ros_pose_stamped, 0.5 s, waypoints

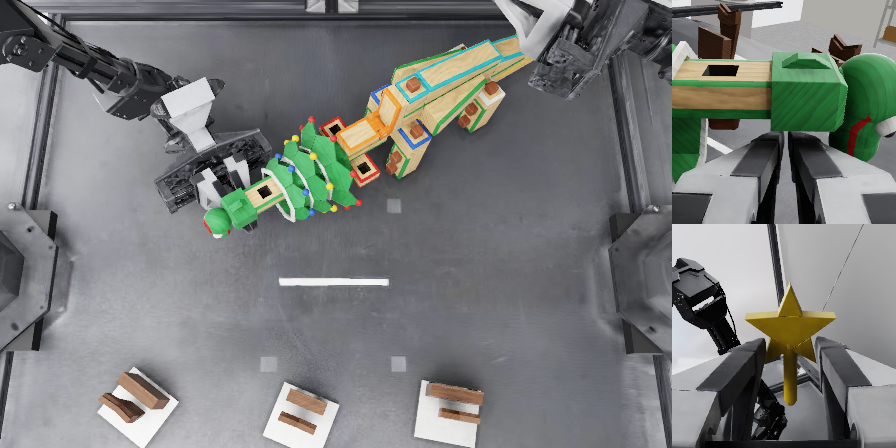R 175 -119 423, 41 91 11, 91 -40 -11, 26. L 63 107 82, -83 -56 1, -55 82 15, 2. Camera -156 -1 806, 29 0 -96, 0 -100 0
right_pose: {position: {x: 0.1751, y: -0.1191, z: 0.4232}, orientation: {x: -0.579, y: -0.333, z: -0.602, w: 0.438}}
right_gripper: {position: 0.0261}
left_pose: {position: {x: 0.0627, y: 0.1075, z: 0.0823}, orientation: {x: 0.255, y: -0.656, z: 0.154, w: 0.693}}
left_gripper: {position: 0.0017}

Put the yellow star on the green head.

right_pose: {position: {x: 0.1751, y: -0.1191, z: 0.4231}, orientation: {x: -0.579, y: -0.333, z: -0.602, w: 0.438}}
right_gripper: {position: 0.0000}
left_pose: {position: {x: 0.0650, y: 0.1053, z: 0.1418}, orientation: {x: 0.338, y: -0.621, z: 0.069, w: 0.704}}
left_gripper: {position: 0.0011}
